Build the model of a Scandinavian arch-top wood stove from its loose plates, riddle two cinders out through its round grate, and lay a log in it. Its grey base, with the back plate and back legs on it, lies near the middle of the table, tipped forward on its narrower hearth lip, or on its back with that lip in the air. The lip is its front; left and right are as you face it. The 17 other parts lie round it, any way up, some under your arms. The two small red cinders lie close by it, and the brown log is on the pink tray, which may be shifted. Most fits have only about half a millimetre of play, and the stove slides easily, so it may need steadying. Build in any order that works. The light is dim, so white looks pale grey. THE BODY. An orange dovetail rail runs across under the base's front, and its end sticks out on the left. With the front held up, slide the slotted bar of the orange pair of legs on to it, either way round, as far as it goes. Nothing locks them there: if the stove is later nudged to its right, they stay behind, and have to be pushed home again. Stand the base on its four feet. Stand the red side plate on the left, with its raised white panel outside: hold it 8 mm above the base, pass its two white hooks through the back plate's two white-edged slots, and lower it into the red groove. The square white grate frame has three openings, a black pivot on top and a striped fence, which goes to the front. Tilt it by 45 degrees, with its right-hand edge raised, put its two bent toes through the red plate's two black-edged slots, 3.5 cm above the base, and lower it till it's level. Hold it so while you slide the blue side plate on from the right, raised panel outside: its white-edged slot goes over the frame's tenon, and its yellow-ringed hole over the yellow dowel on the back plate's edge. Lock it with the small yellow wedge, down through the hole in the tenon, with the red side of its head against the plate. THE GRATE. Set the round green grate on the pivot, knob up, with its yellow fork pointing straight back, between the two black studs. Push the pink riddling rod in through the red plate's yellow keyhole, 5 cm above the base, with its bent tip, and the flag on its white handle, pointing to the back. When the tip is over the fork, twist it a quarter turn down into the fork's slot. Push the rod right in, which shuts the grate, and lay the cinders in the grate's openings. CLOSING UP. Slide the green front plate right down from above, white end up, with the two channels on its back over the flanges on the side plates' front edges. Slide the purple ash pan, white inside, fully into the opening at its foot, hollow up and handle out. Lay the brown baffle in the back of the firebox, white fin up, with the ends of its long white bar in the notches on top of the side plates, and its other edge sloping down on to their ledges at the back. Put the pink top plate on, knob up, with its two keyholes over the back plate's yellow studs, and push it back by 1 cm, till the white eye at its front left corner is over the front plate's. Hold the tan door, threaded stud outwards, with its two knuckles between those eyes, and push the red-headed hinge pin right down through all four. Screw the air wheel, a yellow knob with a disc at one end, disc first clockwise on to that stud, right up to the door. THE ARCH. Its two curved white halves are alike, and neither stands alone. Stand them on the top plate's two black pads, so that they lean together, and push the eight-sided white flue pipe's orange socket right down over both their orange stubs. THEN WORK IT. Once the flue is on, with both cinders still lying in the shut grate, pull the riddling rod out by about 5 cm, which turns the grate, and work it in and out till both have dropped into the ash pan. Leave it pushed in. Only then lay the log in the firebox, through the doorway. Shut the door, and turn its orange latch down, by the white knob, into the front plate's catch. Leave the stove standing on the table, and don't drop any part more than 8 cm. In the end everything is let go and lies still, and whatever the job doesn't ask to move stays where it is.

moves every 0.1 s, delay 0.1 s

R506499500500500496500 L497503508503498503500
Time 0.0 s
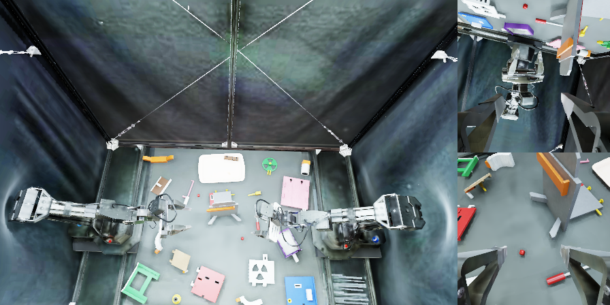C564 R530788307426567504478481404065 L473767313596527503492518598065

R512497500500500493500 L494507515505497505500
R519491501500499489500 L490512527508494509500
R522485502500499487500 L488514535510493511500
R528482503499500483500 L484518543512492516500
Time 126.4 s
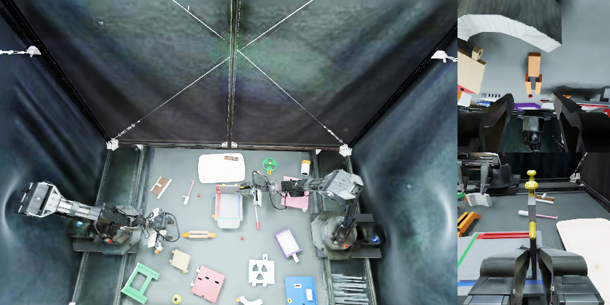C564 R512796345405531499499496400006 L454800306575565494502507600043

R503509498 L483477512498499522500
R503509498 L485479511501501526500
R503509498 L487481510501502528500
R503509498 L488485509502503529500
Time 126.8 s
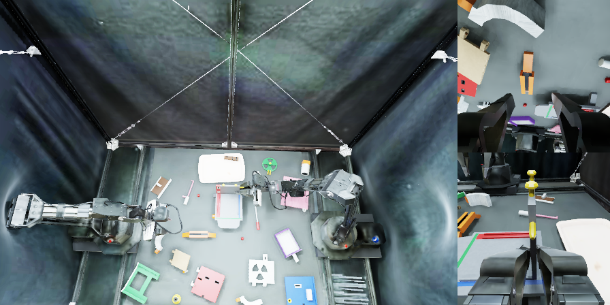C564 R512796345405531499499496400006 L448791310559581493500509600043

R503509498 L490487508502502529500
R503509498 L491488506502503529500
R503509498 L492489506502503529500
R503509498 L494491504502502525500
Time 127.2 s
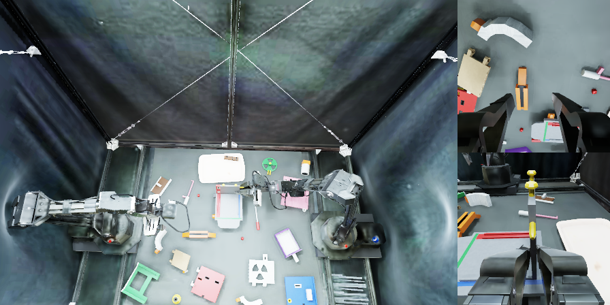C564 R512796345405531499499496400006 L443783314527596495501505600043

R503509498 L495494502501502522500
R503509498 L497496500501502518500
R503509498 L498498500501502515500
R503509498 L499500499500502512500
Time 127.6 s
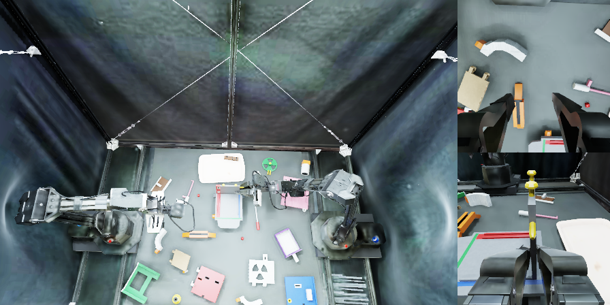C564 R512796345405531499499496400006 L440779315507600498502502600043

R503509498 L499502498500501510500
R503509498 L501504498500501507500
R503509498 L502505497499501505500
R503509498 L502505497499500503500
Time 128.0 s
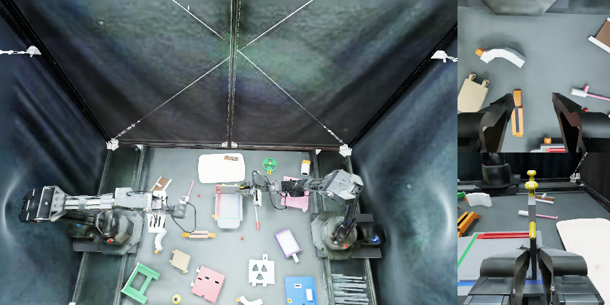C564 R512796345405531499499496400006 L440778316501600499503501600043

R503509498 L502505497499500503500
R503509498 L502505497499500503500
R503509498 L502505496498500503500
R503509498 L502505497498501503500
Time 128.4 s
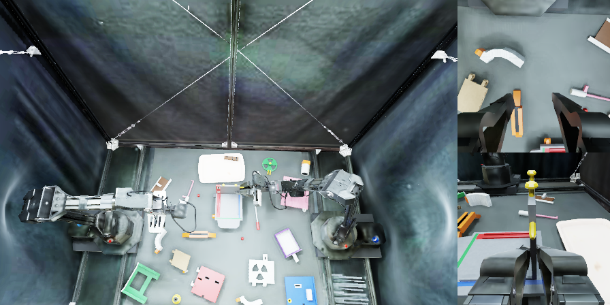C564 R512796345405531499499496400006 L440778316501600499503501600043

R503509498 L501505497499501503500
R503509498 L502505497499500503500
R503509498 L502505497499501503500
R503509498 L501506497498500503500
R503509498 L502505497498501503500
R503509498 L502505497499501503500
R503509498 L503507496496500500500
R503509498 L504508495493499498500
R503509498 L504512495490498494500
R503509498 L503515495488496492500
R503509498 L503518494486494488500
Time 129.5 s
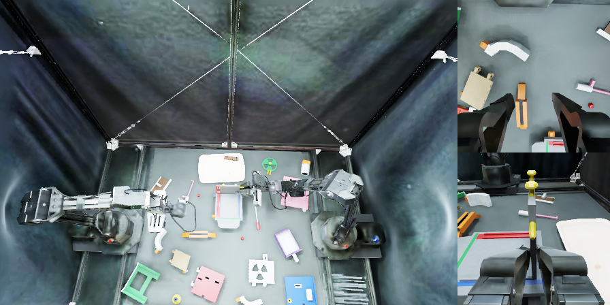C564 R512796345405531499499496400006 L442779314509599493503507600043

R503509498 L505520493485494485500
R503509498 L506521493485493483500
R503509498 L507521492486492482500
R503509498 L507521492488491481500
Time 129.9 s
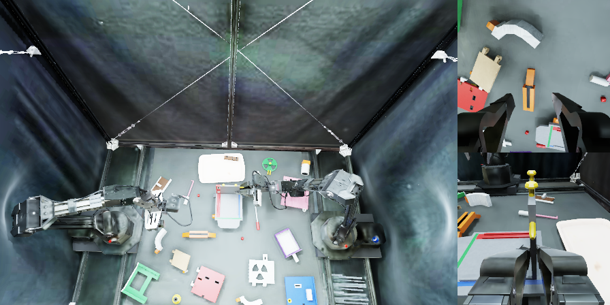C564 R512796345405531499499496400006 L444784312535591479500523597043

R503509498 L507522492490490480500
R503509498 L508523492493490480500
R503509498 L508525492494490480500
R503509498 L510530491498492482500
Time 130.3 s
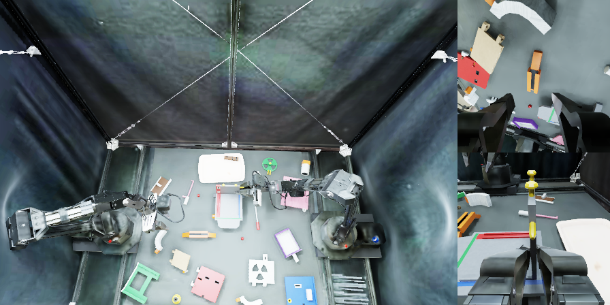C564 R512796345405531499499496400006 L448788310559578478499528596043

R503509498 L510535490501493484500
R503509498 L510538488507497493500
R503509498 L507542487511500503500
R503509498 L503539490512501509500
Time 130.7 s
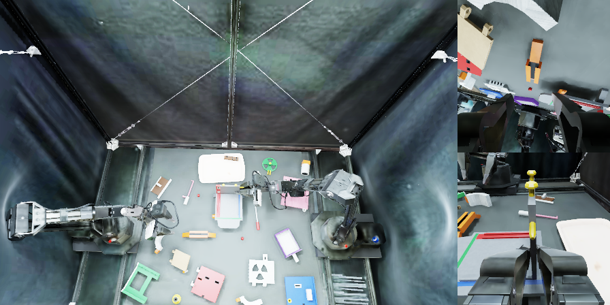C564 R512796345405531499499496400006 L454796307575565487502518598043

R503509498 L499535494512501512500
R503509498 L497529497510500512500
R503509498 L499523498509501511500
R503509498 L500517498507501509500
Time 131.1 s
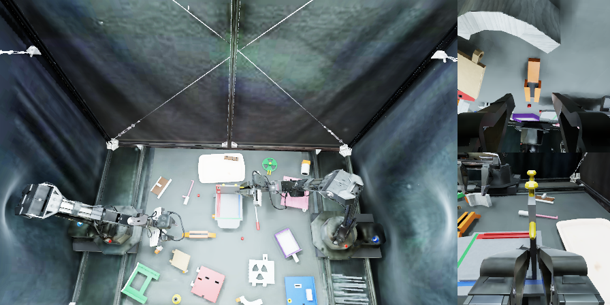C564 R512796345405531499499496400006 L455803306569572494502506600043

R503509498 L499515499506501509500
R503509498 L498512499503500507500
R503509498 L497510499500499506500
R503509498 L497509499500499505500
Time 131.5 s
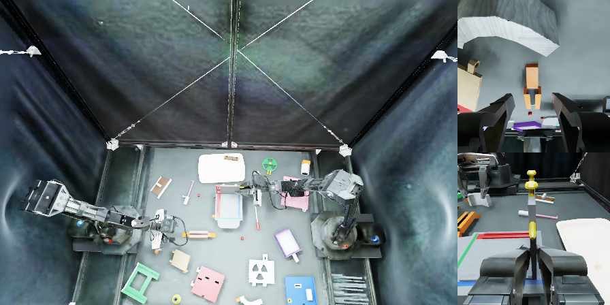C564 R512796345405531499499496400006 L455805306566575498504500600043

R503509498 L497509499500499504500
R503509497 L497509499500500504500
R503509498 L497509499500500504500
R503509498 L496510499500500504500
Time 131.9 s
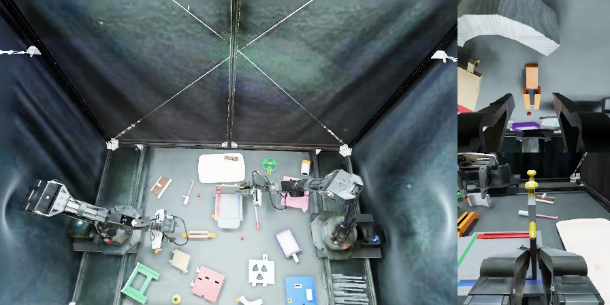C564 R512796345405531499499496400006 L455805306566575498503500600043

R503509498 L496510500500500504500
R503509498 L496510500500500504500
R503509498 L496510500500500504500
R503509498 L495510499500500505500
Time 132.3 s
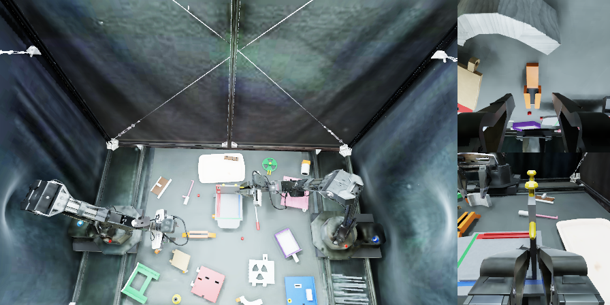C564 R512796345405531499499496400006 L455805306566575498503500600043

R503509498 L496510500500499505500
R503509498 L496510500500499504500
R503509498 L497510500500500504500
R503509498 L496510500501500504500
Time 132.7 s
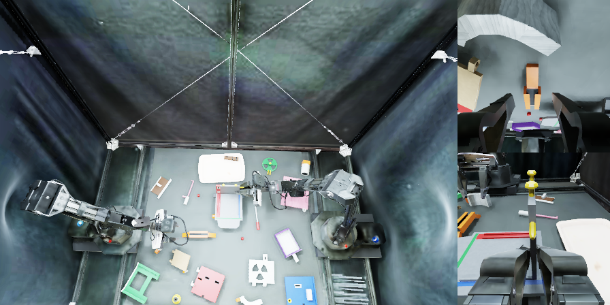C564 R512796345405531499499496400006 L455805306566575498502500600043

R503509498 L496510500501500504500
R503509498 L496510499500500504500
R503509498 L495510499500501505500
R503509498 L495511499500500505500
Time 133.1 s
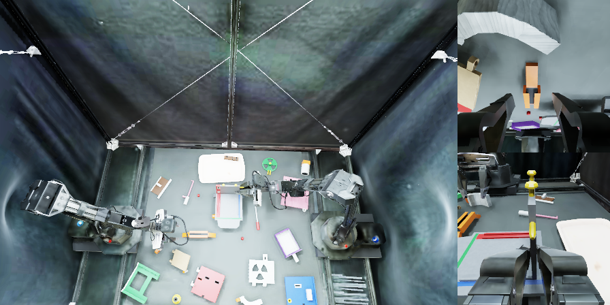C564 R512796345405531499499496400006 L455805306566575498503500600043

R503509498 L496510500500499504500
R503509498 L496509499500500504500
R503509498 L496510499500500504500
R503509498 L496510499500500504500
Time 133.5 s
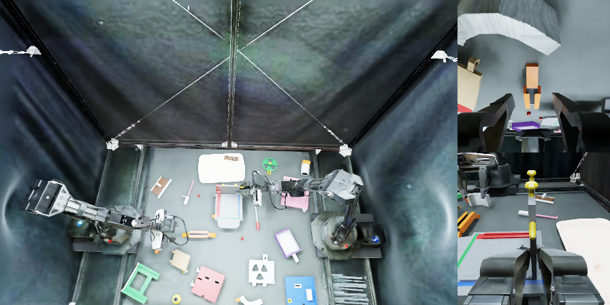C564 R512796345405531499499496400006 L455805306566575498502500600043

R503509498 L496510500500500504500
R503509498 L495510500501501505500
R503509498 L495511499500500505500
R503509498 L496510499500500504500
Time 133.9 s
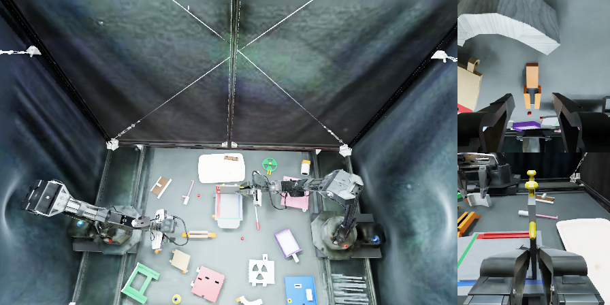C564 R512796345405531499499496400006 L455805306566575498503500600043

R503509498 L496510500500500504500
R503509498 L496510500500500504500
R503509498 L495510500500500505500
R503509498 L496509500500500504500
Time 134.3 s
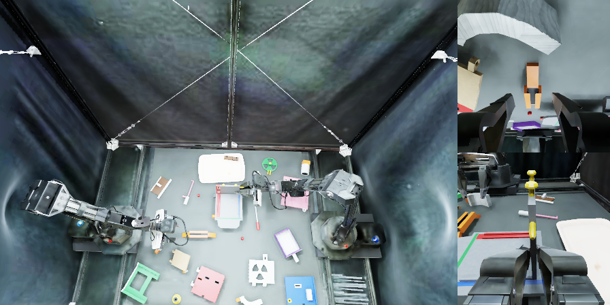C564 R512796345405531499499496400006 L455805306566575498503500600043

R503509498 L496510500500499504500
R503509498 L496510500500500504500
R503509498 L496510500500500504500
R503509498 L496510500500500505500
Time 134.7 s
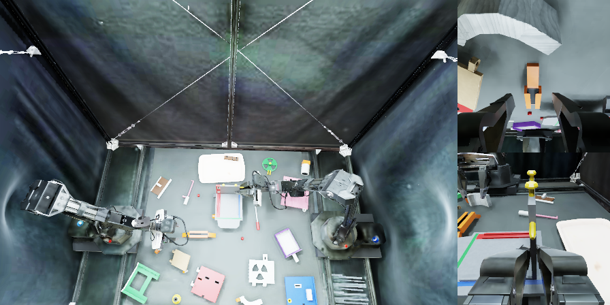C564 R512796345405531499499496400006 L455805305566575498503500600043

R503509498 L495510500500499505500
R503509498 L496510500500499504500
R503509498 L496509500500500504500
R503509498 L496509500501500504500
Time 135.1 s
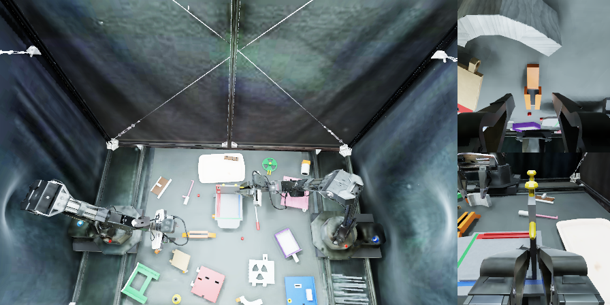C564 R512796345405531499499496400006 L455805305566575498503500600043

R503509498 L496510501501500504500
R503509498 L496510500500500504500
R503509498 L496510499500500504500
R503509498 L496510500500500504500
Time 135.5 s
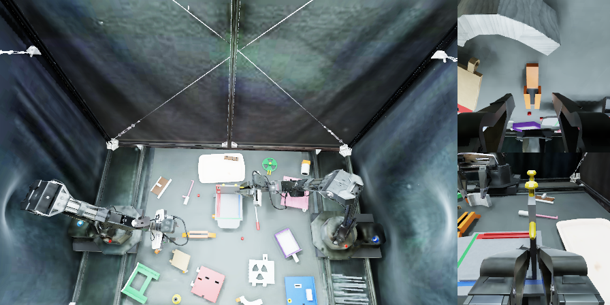C564 R512796345405531499499496400006 L455805306566575498503500600043

R503509498 L496510500500500504500
R503509498 L496510500500500504500
R503509498 L496510500500499505500
R503509498 L496510501500499505500
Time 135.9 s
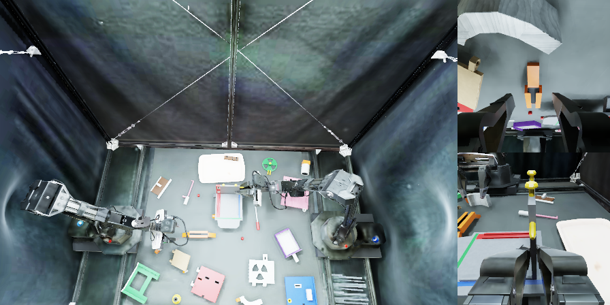C564 R512796345405531499499496400006 L456805305566575498503500600043

R503509498 L495510501500499505500
R503509498 L496509500500500504500
R503509498 L497509500500500504500
R503509498 L497509500501500504500
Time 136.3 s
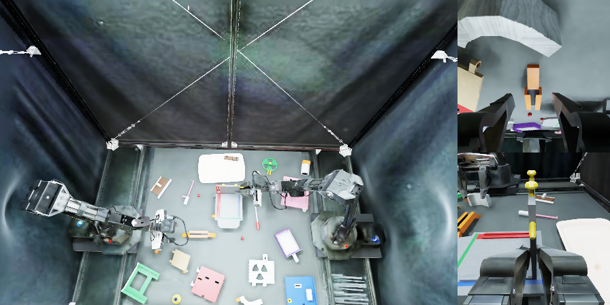C564 R512796345405531499499496400006 L455805305565576498503500600043

R503509498 L497509500501500504500
R503509498 L497509500500500504500
R503509498 L497509499500500503500
R503509498 L497509500500500504500
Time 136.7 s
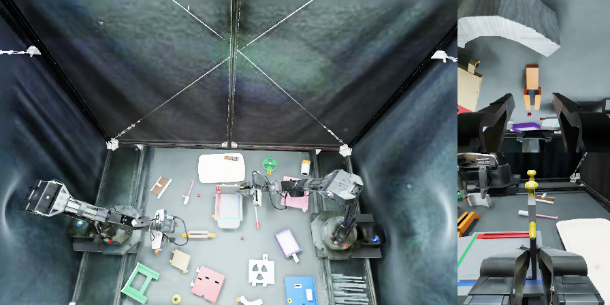C564 R512796345405531499499496400006 L455805306566575498502500600043

R503509498 L496510500501500504500
R503509498 L496510500500500504500
R503509498 L496509500500500504500
R503509498 L496510500500500504500
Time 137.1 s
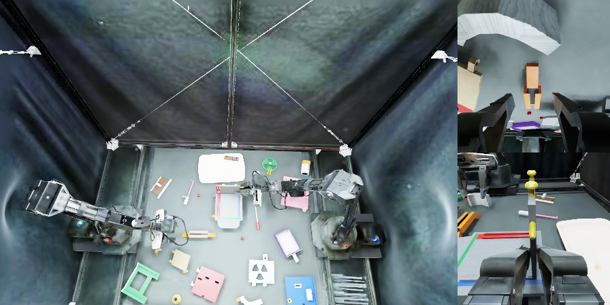C564 R512796345405531499499496400006 L455805306566575498503500600043

R503509498 L496510500500500504500
R503509498 L496510500500500504500
R503509498 L495510500500499504500
R503509498 L495511500500499505500
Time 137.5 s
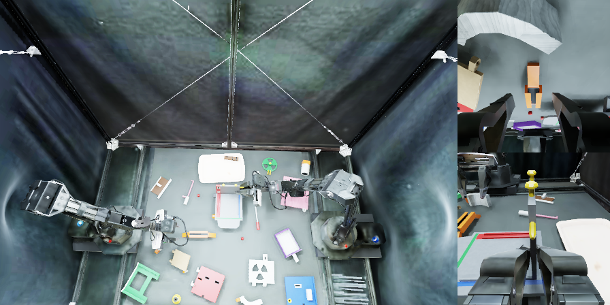C564 R512796345405531499499496400006 L456805305566575498503500600043

R503509498 L495511501501500505500
R503509498 L495510500501500505500
R503509498 L496510500501500504500
R503509498 L496509500500500504500
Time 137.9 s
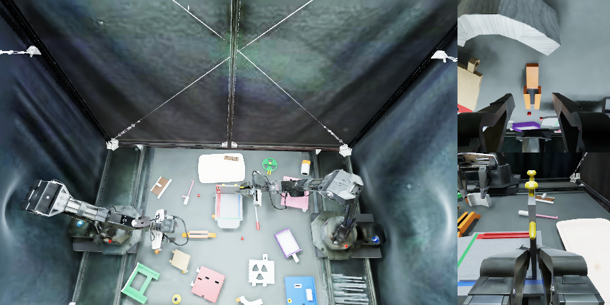C564 R512796345405531499499496400006 L455805306566575499502500600043

R503509498 L496509499500501504500
R503509498 L496510500500500504500
R503509498 L496510499500500504500
R503509498 L495513500500500506500
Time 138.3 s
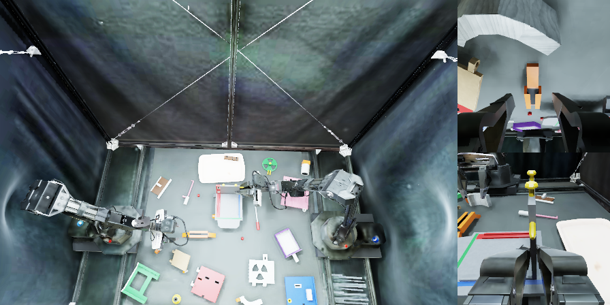C564 R512796345405531499499496400006 L455805306566575498503500600043

R503509498 L493516500500500507500
R503509498 L493516500500499507500
R503509498 L495513500500499506500
R503509498 L496511500500500505500
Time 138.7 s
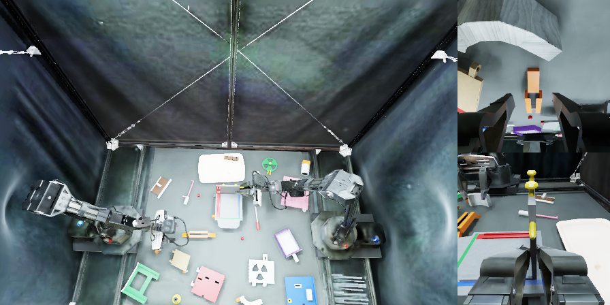C564 R512796345405531499499496400006 L455807305564577498503500600043

R503509498 L496509500500500504500
R503509498 L496509501501500504500
R503509498 L497506501501499503500
R503509498 L499503501500500501500
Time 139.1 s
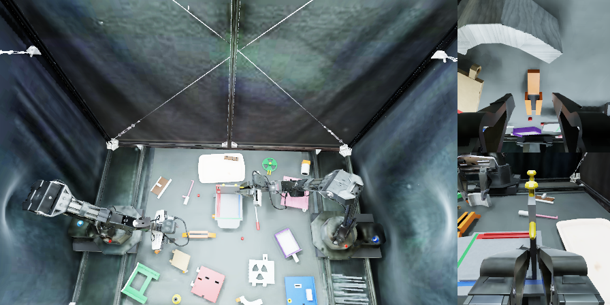C564 R512796345405531499499496400006 L454807305564577498503500600043

R503509498 L499503500
R503509498 L498505500
R503509498 L497508501500499503500
R503509498 L497509501500499504500
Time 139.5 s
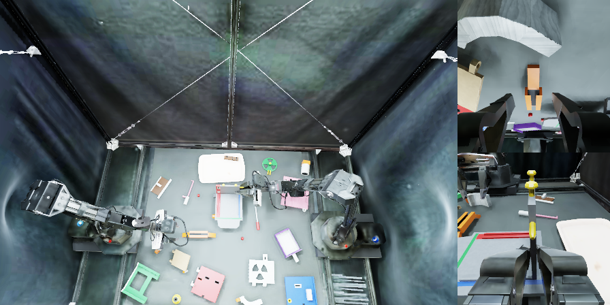C564 R512796345405531499499496400006 L455805305565576498503500600043

R503509498 L496509501501499504500
R503509498 L496509500500500504500
R503509498 L496509500500500504500
R503509498 L497509500500500504500
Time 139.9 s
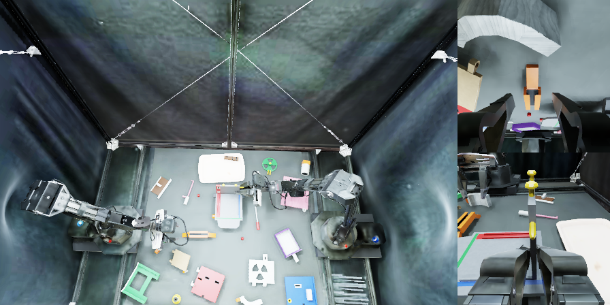C564 R512796345405531499499496400006 L455805306565576498503500600043

R503509498 L496509500500500504500
R503509498 L497509500501500504500
R503509498 L496509500501500504500
R503509498 L496509500500500504500
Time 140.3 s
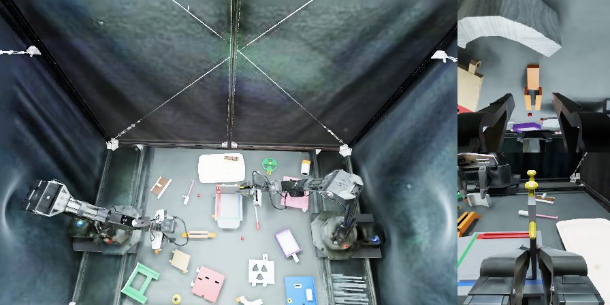C564 R512796345405531499499496400006 L455805306565576498503500600043

R503509498 L497509500500500504500
R503509498 L497508500500500503500
R503509498 L498511500501500504500
R503509498 L499513499502500504500
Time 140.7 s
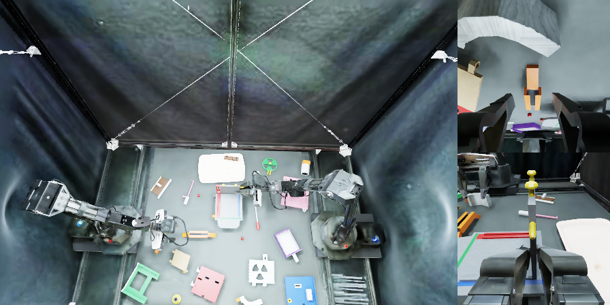C564 R512796345405531499499496400006 L455805306565576498503500600043

R503509498 L500515500502501504500
R503509498 L500516499503502504500
R503509498 L500516500503503504500
R503509498 L500516500502503503500
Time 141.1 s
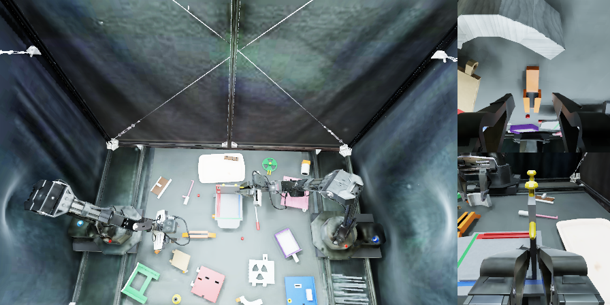C564 R512796345405531499499496400006 L456807305565576499501500600043

R503509498 L501516500501502503500
R503509498 L500517502502502504500
R503509498 L501518503503502504500
R503509498 L502517503502501504500
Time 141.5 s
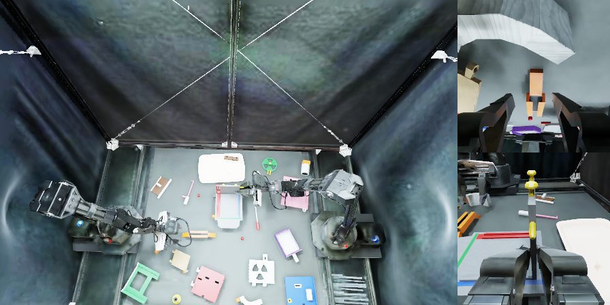C564 R512796345405531499499496400006 L458810304565576497502502600043

R503509498 L502515503502501503500
R503509498 L502515503502500503500
R503509498 L502515503502500503500
R503509498 L502515503501500503500
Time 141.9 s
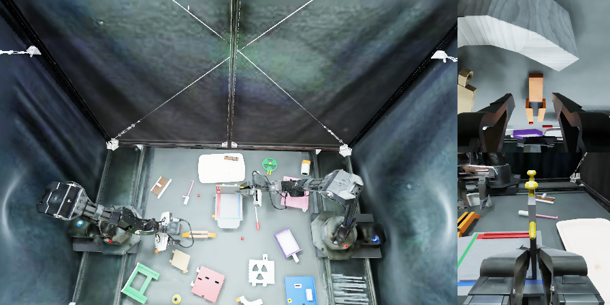C564 R512796345405531499499496400006 L460813304565576497503501600043

R503509498 L500512503501500503500
R503509498 L498510503501499503500
R503509498 L497509503500499503500
R503509498 L497509502500499503500
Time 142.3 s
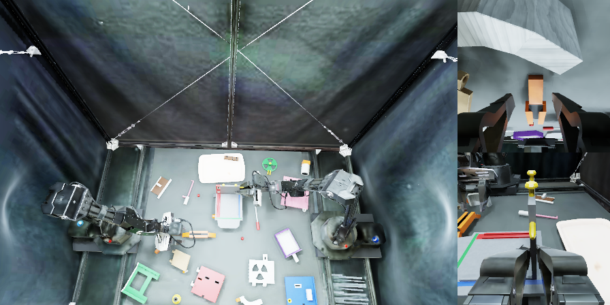C564 R512796345405531499499496400006 L461813304565576497504501600043

R503509498 L497509503501499503500
R503509498 L497509503501499503500
R503509498 L497508503501499503500
R503509498 L496509502501499503500
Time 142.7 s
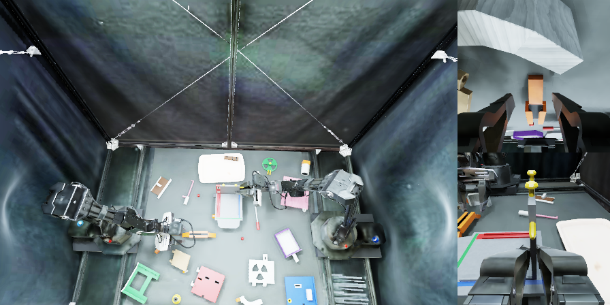C564 R512796345405531499499496400006 L461813305565576497504501600043

R503509498 L496509502501499503500
R503509498 L496509502500499503500
R503509498 L495509502500500504500
R503509498 L495509502501499504500
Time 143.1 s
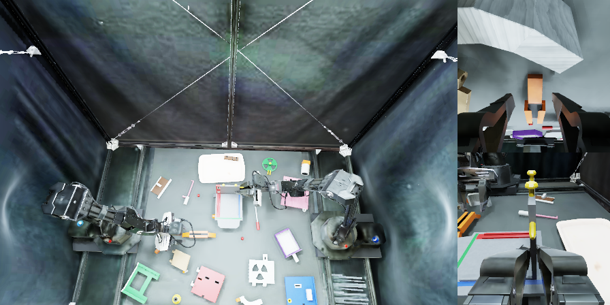C564 R512796345405531499499496400006 L461813305565576497504501600043

R503509498 L496509503501499503500
R503509498 L496508502500499503500
R503509498 L496508502500499503500
R503509498 L495509502500499503500
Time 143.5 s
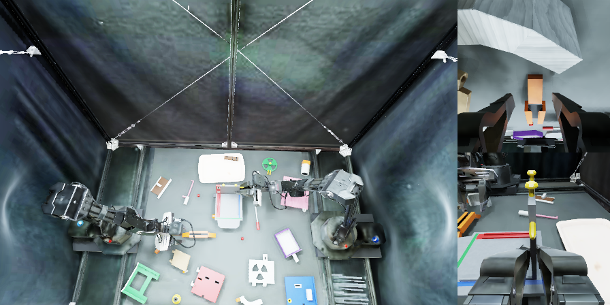C564 R512796345405531499499496400006 L461813305565576497504500600043

R503509497 L496508502500499503500
R503509498 L496508503501499503500
R503509498 L496509503501498503500
R503509498 L496508503501499503500
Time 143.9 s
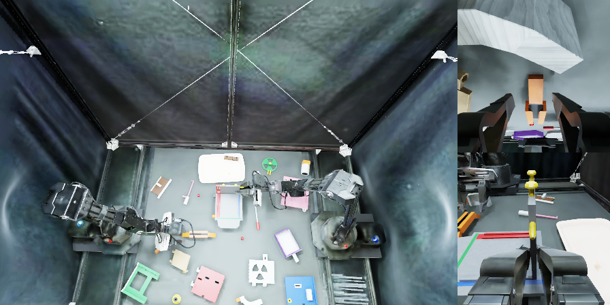C564 R512796345405531499499496400006 L461813305565576497504500600043

R504509498 L496509502500499503500
R503509498 L496509502500500503500
R503509498 L495509502500499504500
R503509498 L495509503501499504500
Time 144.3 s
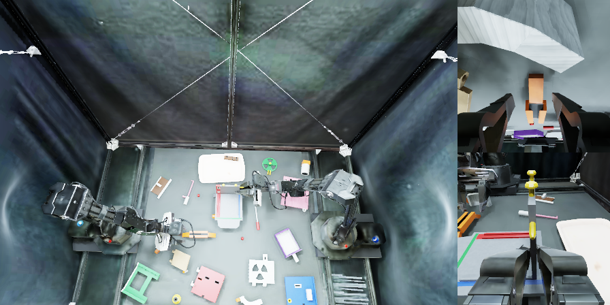C564 R512796345405531499499496400006 L461813304565576497504501600043

R503509498 L495509503501499503500
R503509498 L496508502501499503500
R503509498 L495511503501499504500
R503509498 L493514503501498505500
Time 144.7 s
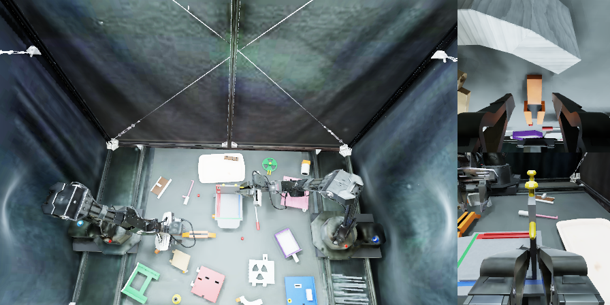C564 R512796345405531499499496400006 L461814305565576497504500600043

R503509498 L493515503501498506500
R503509498 L494513502501499505500
R503509497 L494511501501500504500
R503509498 L495509500500500503500
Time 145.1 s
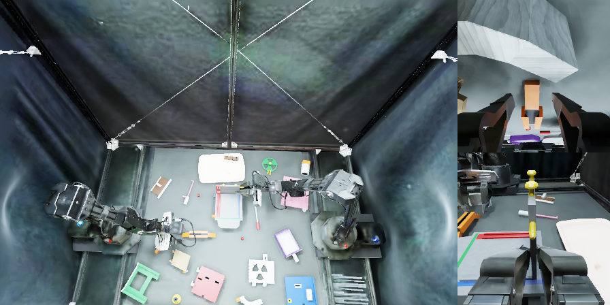C564 R512796345405531499499496400006 L460815306563577499502500600043

R503509498 L495509501500499503500
R503509498 L497506500500500502500
R503509498 L498502500500501501500
R503509497 L498503500
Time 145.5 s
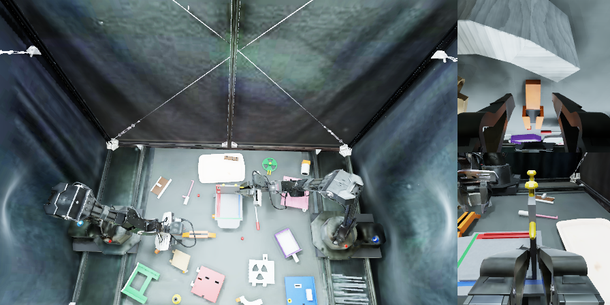C564 R512796345405531499499496400006 L461814305564577497504500600043

R503509498 L497505501
R503509498 L496507502500499503500
R503509498 L496507503500498503500
R503509498 L496508502500498503500
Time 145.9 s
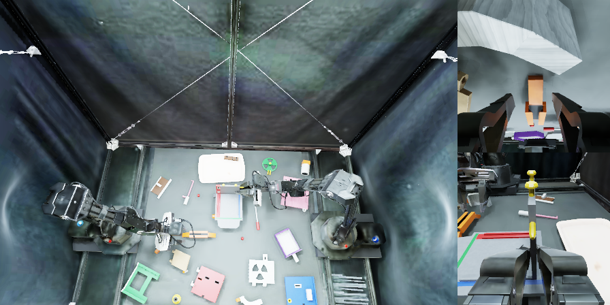C564 R512796345405531499499496400006 L461814305565576497504501600043

R503509498 L497507502
R503509498 L496508502
R503509498 L497508502
R503509498 L496508502
